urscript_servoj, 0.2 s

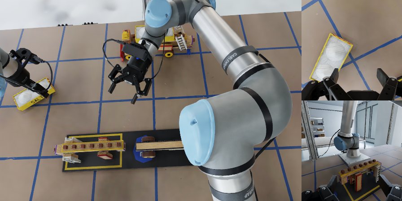R joints 107 -35 44 -27 -45 193, 471 103 202, -85 49 -20, 50 87 1, 88. L joints -67 -106 -105 -58 90 50, 561 467 109, -1 0 -100, -46 -89 1, 87. Camera 197 -27 807, 40 4 -92, -3 -100 -6
servoj([1.8637, -0.6097, 0.7695, -0.4771, -0.7883, 3.3661]) # right
rq_move(0) # right
servoj([-1.1698, -1.8543, -1.8394, -1.0146, 1.5710, 0.8718]) # left
rq_move(1) # left

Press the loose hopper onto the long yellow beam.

servoj([-1.1175, -1.9394, -1.7697, -0.9974, 1.5732, 1.2193]) # left
